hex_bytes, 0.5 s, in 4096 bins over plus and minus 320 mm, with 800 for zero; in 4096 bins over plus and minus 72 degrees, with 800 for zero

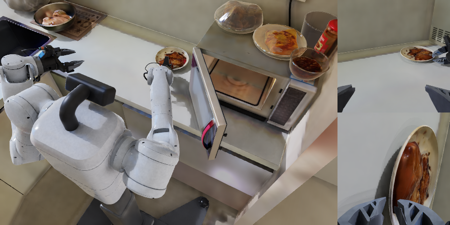R 3 920 944, 14 59 79, 10 -81 58, 16. L -415 760 861, 73 28 62, 64 1 -77, 79. Camera 951, 0 81 59, 100 0 0

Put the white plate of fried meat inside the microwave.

7F88078478007FD7FBCC7800800800800800800000
